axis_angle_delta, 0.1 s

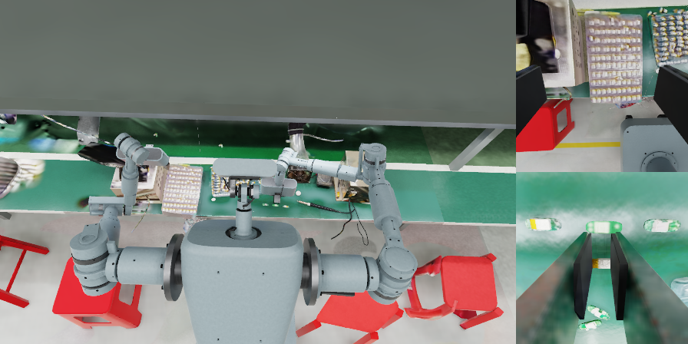R 464 -124 31, 0 -1 -100, 5 100 -1, 14. L 447 380 338, 32 0 -95, -2 -100 -1, 88. Camera -193 -29 1359, 52 0 -85, 3 -100 2

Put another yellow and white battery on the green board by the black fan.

right position: 0.0 0.4 0.3; rotation: 0.85 0.10 -0.52 0.4; gripper: 0.9
left position: -0.1 0.2 -0.1
